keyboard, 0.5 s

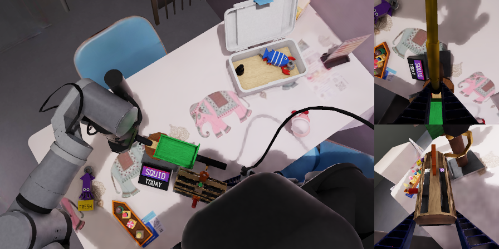R 98 903 1, -90 44 5, 28 47 84, 64. L -151 800 158, 0 100 0, 32 0 95, 18. Camera 1014, 0 97 24, 100 0 0

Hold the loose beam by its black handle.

R> d7 f9 w18 i1 x14 L> x13
